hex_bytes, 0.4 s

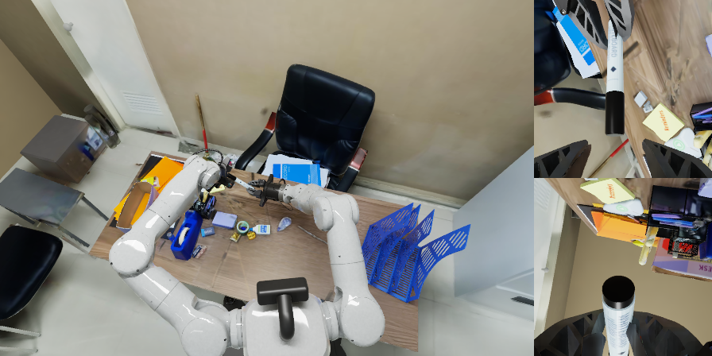R -105 1089 660, -91 25 34, -32 13 -94, 17. L -190 989 650, 15 86 49, -57 48 -67, 37. Camera 1284, -2 84 54, 100 2 0

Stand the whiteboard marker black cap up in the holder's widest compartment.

800800800800800800FFF7FB7EC8747FB7F97F5842
